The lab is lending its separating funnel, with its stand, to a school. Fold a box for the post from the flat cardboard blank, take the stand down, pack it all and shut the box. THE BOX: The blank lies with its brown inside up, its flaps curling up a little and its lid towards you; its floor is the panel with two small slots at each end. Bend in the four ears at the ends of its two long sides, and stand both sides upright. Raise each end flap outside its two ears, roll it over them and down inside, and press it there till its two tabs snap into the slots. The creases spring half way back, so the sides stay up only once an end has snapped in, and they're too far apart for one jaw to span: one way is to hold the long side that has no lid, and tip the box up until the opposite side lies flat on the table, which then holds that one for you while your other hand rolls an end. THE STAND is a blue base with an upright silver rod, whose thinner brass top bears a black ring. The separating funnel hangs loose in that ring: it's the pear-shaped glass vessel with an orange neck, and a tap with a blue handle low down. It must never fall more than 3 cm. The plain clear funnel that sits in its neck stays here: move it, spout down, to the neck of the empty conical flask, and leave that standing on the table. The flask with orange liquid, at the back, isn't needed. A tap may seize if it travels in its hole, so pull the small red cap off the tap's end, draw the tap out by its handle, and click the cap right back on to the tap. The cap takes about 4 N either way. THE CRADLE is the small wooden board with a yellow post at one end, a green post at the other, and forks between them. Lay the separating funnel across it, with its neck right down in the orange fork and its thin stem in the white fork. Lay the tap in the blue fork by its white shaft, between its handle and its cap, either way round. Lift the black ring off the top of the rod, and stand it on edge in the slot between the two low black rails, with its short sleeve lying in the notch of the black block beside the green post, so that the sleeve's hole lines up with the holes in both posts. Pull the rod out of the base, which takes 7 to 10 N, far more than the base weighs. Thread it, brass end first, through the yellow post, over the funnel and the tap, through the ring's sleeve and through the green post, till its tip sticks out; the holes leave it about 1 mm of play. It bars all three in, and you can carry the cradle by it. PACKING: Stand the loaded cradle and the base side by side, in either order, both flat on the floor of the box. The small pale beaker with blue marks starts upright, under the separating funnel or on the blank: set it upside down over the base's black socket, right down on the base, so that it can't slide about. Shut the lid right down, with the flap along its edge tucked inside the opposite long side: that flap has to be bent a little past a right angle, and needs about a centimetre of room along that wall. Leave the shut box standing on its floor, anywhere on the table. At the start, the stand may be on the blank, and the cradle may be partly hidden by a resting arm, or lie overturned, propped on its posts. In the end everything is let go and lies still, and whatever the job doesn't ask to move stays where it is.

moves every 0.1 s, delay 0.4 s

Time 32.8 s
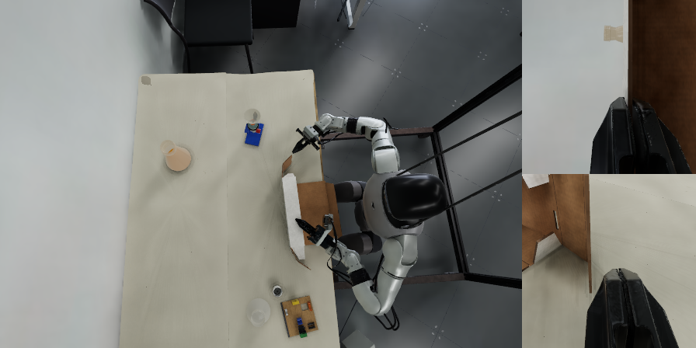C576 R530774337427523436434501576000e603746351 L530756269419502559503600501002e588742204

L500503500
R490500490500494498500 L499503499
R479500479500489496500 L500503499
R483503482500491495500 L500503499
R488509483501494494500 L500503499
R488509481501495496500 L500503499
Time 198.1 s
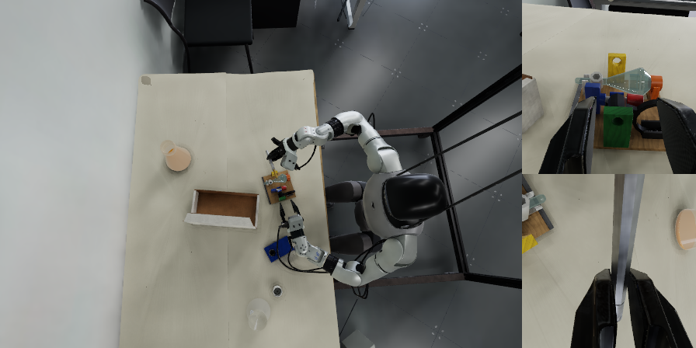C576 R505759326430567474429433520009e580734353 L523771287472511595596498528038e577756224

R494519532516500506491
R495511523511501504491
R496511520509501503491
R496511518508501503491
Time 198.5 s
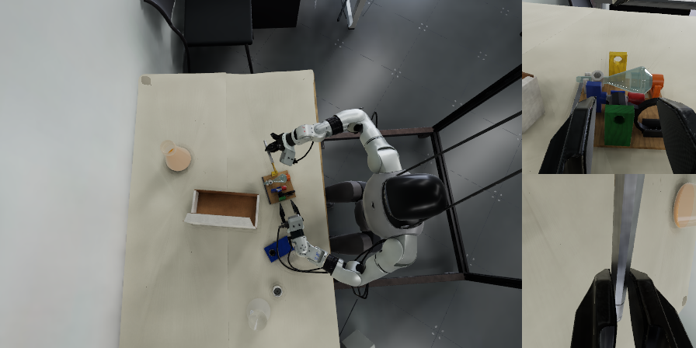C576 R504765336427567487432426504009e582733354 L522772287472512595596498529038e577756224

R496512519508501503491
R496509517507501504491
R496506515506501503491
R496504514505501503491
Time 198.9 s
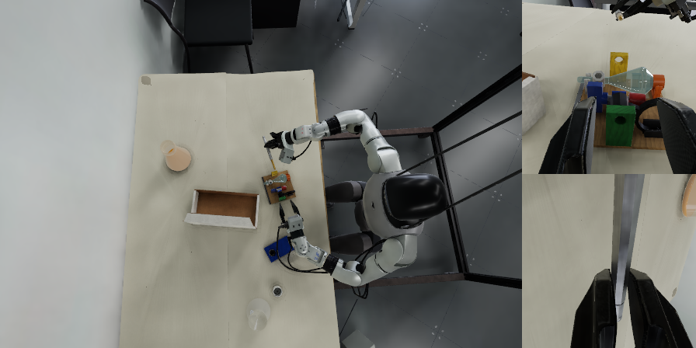C576 R503773343424565495435424492009e582735354 L522771287471512595596498529038e577756224

R497502513505502503491
R497502512505502503491
R497501512504502503491
R497502514504502502491
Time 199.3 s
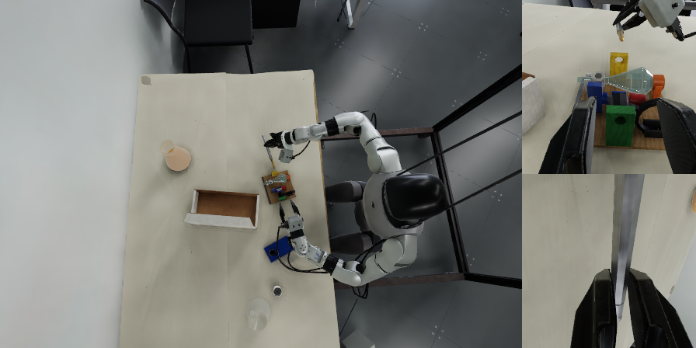C576 R502778346423564498437424486010e582737353 L522771287471511595596499529038e577756224

R497499512503502502491
R497497509503501502491
R497495507502501502491
R497494507
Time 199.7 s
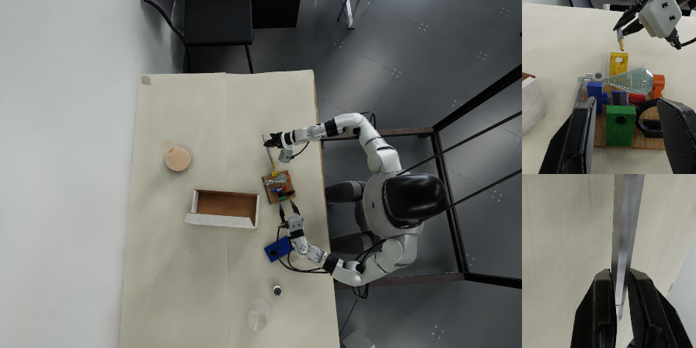C576 R502780348423563501437424483010e582738352 L522771287471511595596499529038e577756224

R497493507501502502491
R497494507501502502491
R497494507
R498495505
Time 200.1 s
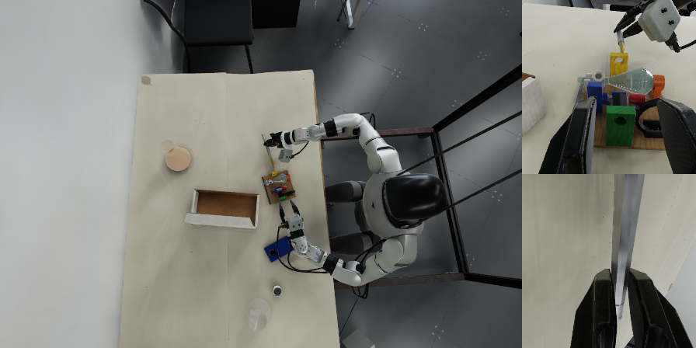C576 R502782348423563501438424481010e582738352 L522771287471511595596499529038e577756224

R499497503
R499498501
hold
hold
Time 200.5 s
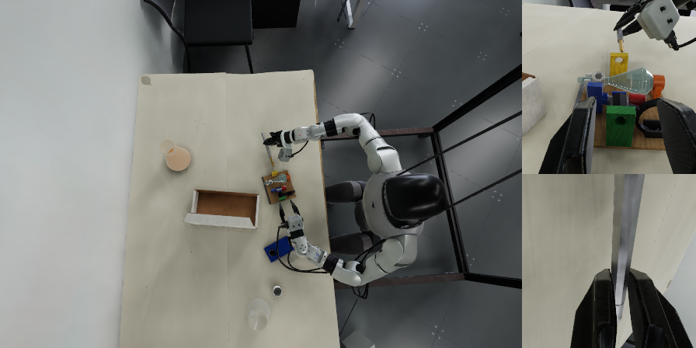C576 R502781350422563503438424481010e582738352 L522771287471511595596499529038e577756224

hold
L499506504
L497512508
L497512507
L498514505
L498513506
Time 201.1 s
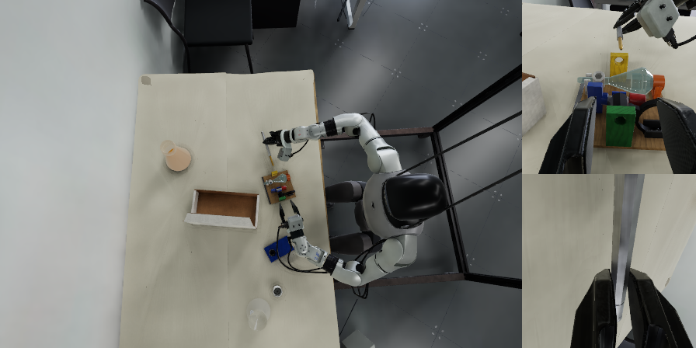C576 R501780350422562503439423482010e582738352 L522771287471511595596499529038e577756224

L499513507
L499511504
L500509504
L500508505
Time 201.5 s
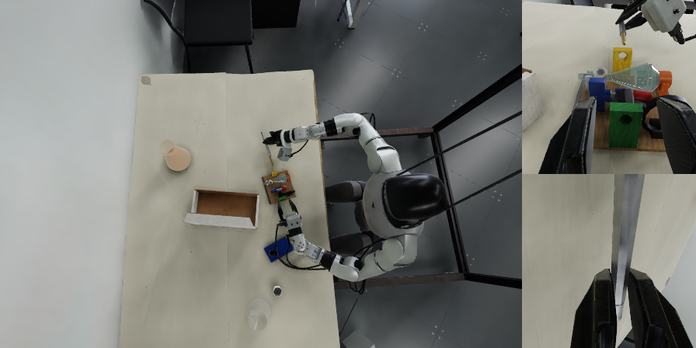C576 R501780350422562503439423482010e582738352 L521775290471511595596499529038e576757228

L500509506
L500509506
L501508504
L501506502
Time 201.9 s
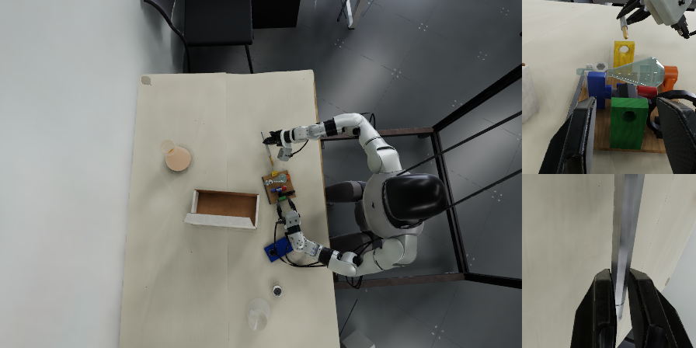C576 R501780350421562503439423482010e581738352 L520778291471511595595499530038e575757231

L502504502
L502503501
L503501502
L503502502499501499474
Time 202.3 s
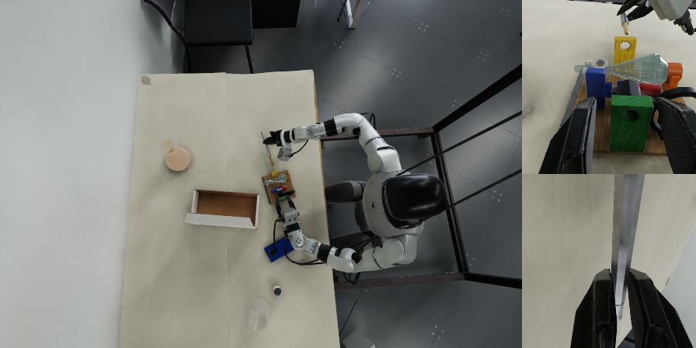C576 R501780350421562503439423482010e581738352 L519780293471511595595499530038e574757234

L503501503500501499474
L502502501499501499485
L501502500499500499489
L501502500499500499489
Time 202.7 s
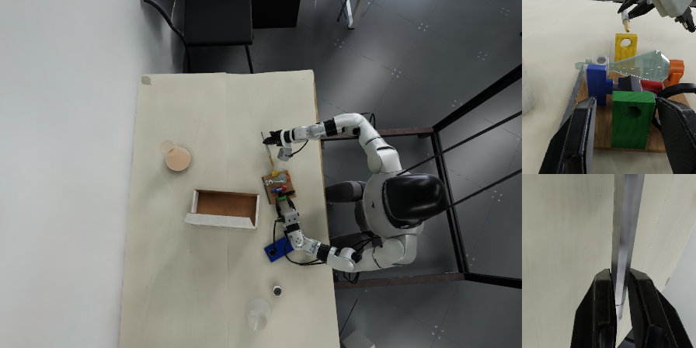C576 R501780350422562503439423482010e581738352 L519780293471511595596499530032e574757234

L501502500500500499489
L501502500
L501502499
L500502499
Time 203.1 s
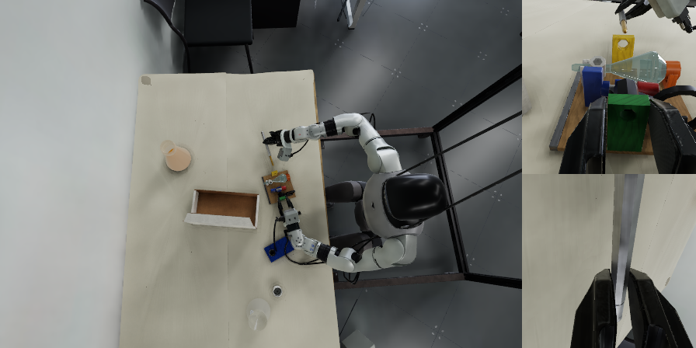C576 R501780350422562503439423482010e581738352 L520780293471512595596499529024e574757234

L501502500
L501502499
hold
hold
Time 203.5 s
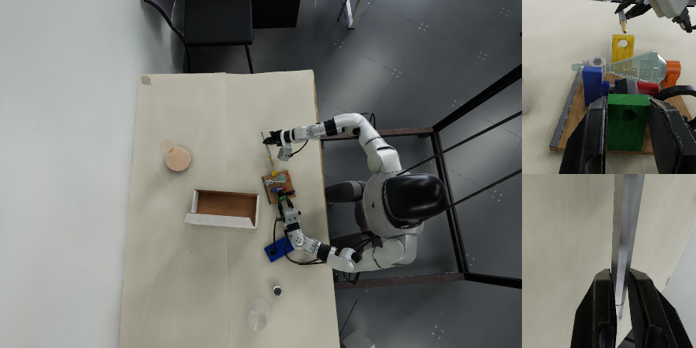C576 R501780350422562503439423482010e581738352 L520780294471511595596499529024e574757234

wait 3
R500503494
R500505487499501499491
R501505483
R503503482
R504501484
R505501484
R506502484
R505502485
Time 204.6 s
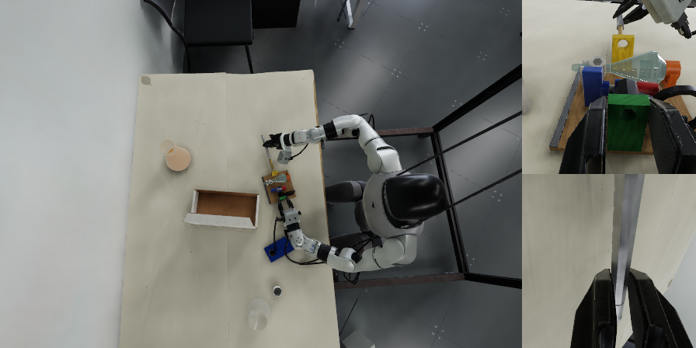C576 R501781347422562504438424483010e581740352 L520780293471511595596499529024e574758234

R504502484
R503502490
R503501491
R503501490
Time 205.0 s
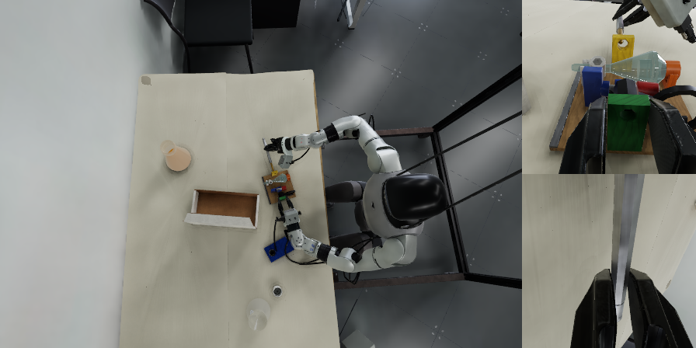C576 R502781343422562505438424483010e582741351 L520780293471511595596499529024e574758234

R504502488
R504502488
R503502491
R502502494
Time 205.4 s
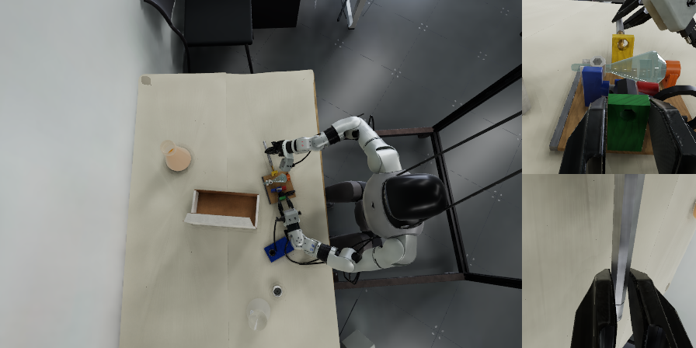C576 R503781340422562504438424483009e582742351 L520780293471511595596499529024e574758234

R501502495
R501502496
R501501496
R501500497
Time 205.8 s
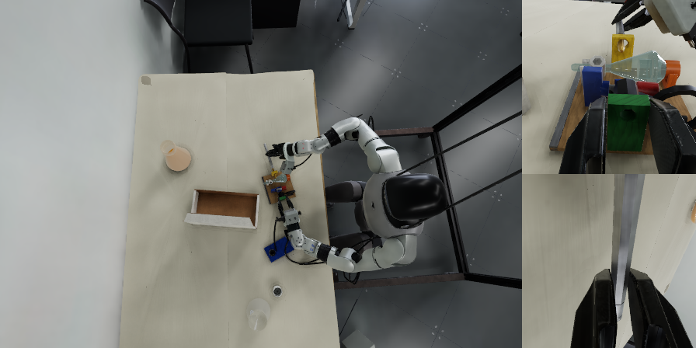C576 R504781337422562504438423483009e582742350 L520780293471511595596499529024e574758234

R501501498
hold
hold
hold
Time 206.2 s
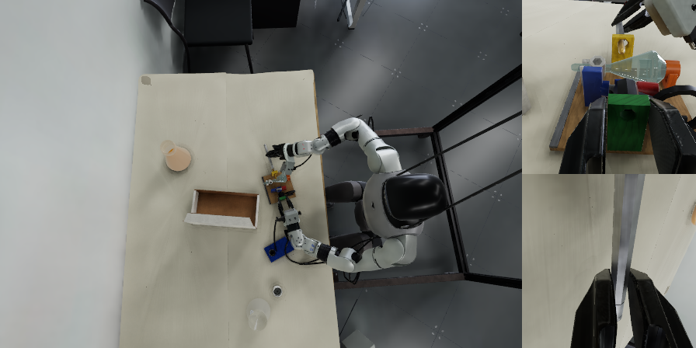C576 R504781336422562504438424483009e582743350 L520780293471511595596499529024e574758234

hold
R500500499
R500499498
R500499498
R500498497
R501499494
R501499492
R501498492
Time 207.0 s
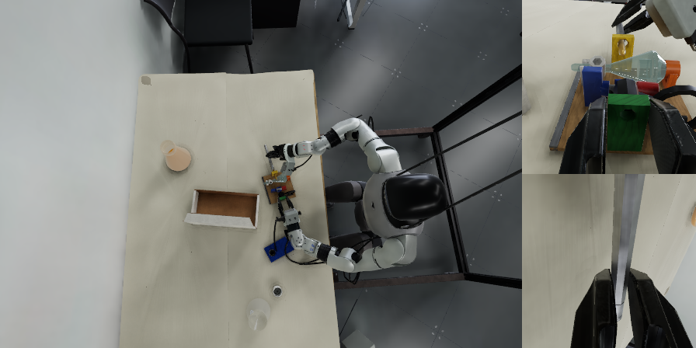C576 R505781336422563504438424483009e582743350 L520780293471511595596499529024e574758234

R501498493
R501498491
R501498489
R501498489
